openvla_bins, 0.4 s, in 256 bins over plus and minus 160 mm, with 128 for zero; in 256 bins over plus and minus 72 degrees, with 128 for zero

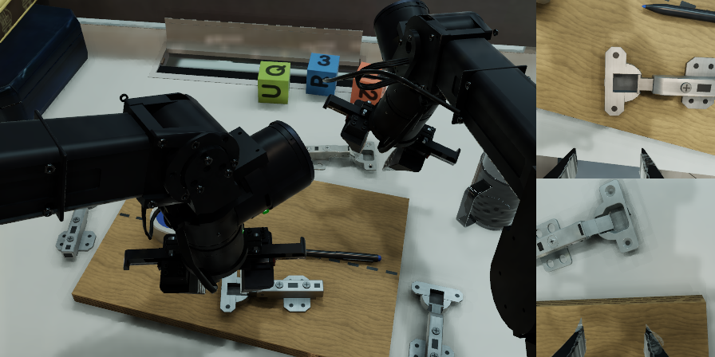R 139 -27 753, -12 41 91, 90 43 -8, 35. L -49 113 603, 1 52 85, 100 -4 1, 37. Camera 613, 0 -69 -73

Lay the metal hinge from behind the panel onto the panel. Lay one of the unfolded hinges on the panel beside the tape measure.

135 116 146 136 126 97 104 129 130 127 129 129 130 104
